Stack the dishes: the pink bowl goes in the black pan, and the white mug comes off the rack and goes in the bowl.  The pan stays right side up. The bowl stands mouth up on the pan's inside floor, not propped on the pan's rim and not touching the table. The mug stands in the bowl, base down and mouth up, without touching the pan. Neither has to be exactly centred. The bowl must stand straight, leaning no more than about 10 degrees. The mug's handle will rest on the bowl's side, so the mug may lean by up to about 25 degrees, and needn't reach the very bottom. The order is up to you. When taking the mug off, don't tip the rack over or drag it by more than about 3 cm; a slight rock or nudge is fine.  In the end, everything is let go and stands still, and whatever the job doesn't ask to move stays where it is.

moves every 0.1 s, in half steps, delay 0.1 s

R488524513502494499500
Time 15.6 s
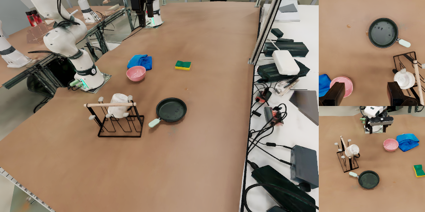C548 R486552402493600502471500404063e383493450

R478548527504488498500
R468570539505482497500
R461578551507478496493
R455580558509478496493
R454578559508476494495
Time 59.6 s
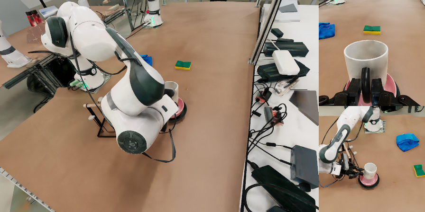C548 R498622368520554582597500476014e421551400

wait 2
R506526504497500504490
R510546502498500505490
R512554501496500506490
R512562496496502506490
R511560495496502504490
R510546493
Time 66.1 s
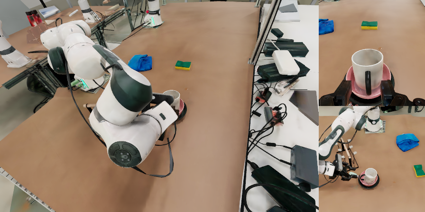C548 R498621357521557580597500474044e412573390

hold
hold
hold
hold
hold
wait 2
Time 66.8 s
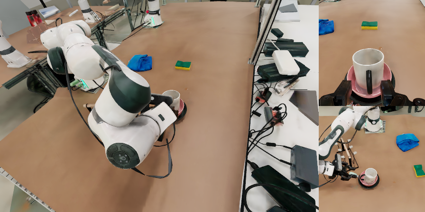C548 R497621357521556580597501474044e412572389

hold
hold
hold
hold
hold
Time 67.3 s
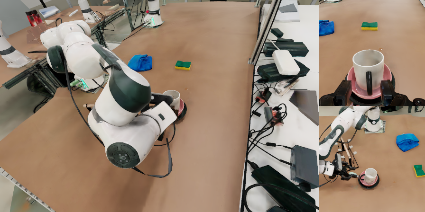C548 R497620357521556580597501474044e412571390

R501504497
hold
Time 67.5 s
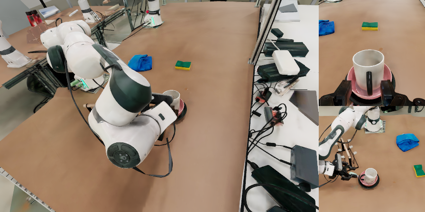C548 R497620357521556580597501474044e412571390

done
